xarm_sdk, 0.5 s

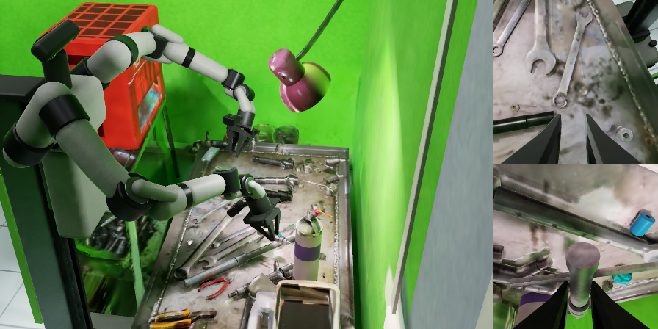R 512 27 75, 38 -4 -92, 37 92 11, 19. L 353 330 143, -21 -56 -80, -94 35 0, 21. Camera 628 -1183 1077, -13 83 -54, 99 15 0
right.set_servo_cartesian([512.5, 27.4, 74.9, 173.3, 21.7, 155.6])
right.set_gripper_position(180)
left.set_servo_cartesian([353.3, 329.8, 142.5, 179.8, -37.0, -110.1])
left.set_gripper_position(197)

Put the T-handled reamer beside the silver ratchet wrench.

right.set_servo_cartesian([590.7, 29.2, 36.6, 169.4, 20.2, 138.9])
right.set_gripper_position(0)
left.set_servo_cartesian([353.2, 329.7, 142.6, 179.8, -37.0, -110.1])
left.set_gripper_position(205)
